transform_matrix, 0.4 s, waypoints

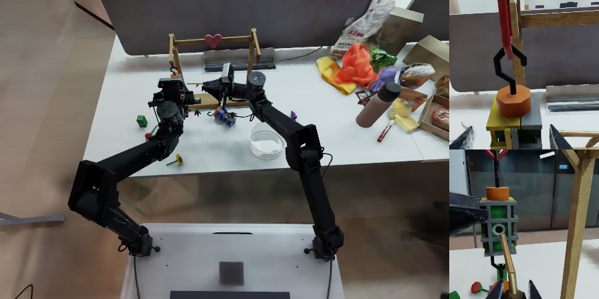R 525 97 225, 13 99 8, 99 -12 -3, 17. L 488 196 266, 100 9 0, 9 -100 -2, 54. Camera -95 13 865, 48 2 -87, 1 -100 -1
right matrix: 0.021 0.992 0.127 0.525 -0.083 -0.125 0.989 0.097 0.996 -0.031 0.079 0.225; gripper: 0.017
left matrix: 0.001 0.092 0.996 0.488 -0.016 -0.996 0.092 0.196 1.000 -0.016 0.001 0.266; gripper: 0.054

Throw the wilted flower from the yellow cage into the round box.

right matrix: 0.051 0.985 0.166 0.505 0.039 -0.168 0.985 0.064 0.998 -0.044 -0.047 0.213; gripper: 0.000
left matrix: -0.003 0.090 0.996 0.471 -0.014 -0.996 0.090 0.194 1.000 -0.014 0.004 0.267
